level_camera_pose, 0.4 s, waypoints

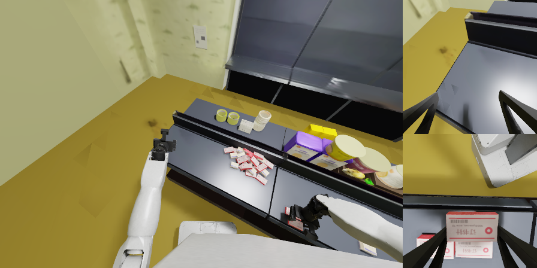R 519 845 15, -12 95 -29, -90 2 43, 68. L -226 718 452, -6 61 79, 99 14 -3, 89. Base. Camera 896, 0 82 58, 100 0 0
R630711254488595471410502543068 L444680363494561579599514497089 B500500500

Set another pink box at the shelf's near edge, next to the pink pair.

R630714254489595472410502543066 B499500501
